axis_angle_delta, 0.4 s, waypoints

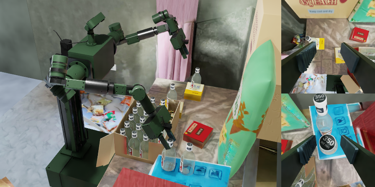R 631 -503 320, 56 -8 -82, -14 -99 0, 53. L 517 254 367, 47 2 -88, 3 -100 0, 52. Camera 872 -1534 1303, -28 77 -56, 94 34 0

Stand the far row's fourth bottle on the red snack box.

right position: -2.5 0.8 3.1; rotation: -0.46 0.04 0.89 0.5; gripper: 4.7
left position: -0.1 -0.2 -0.2; rotation: 0.42 -0.49 -0.77 0.4; gripper: 5.2
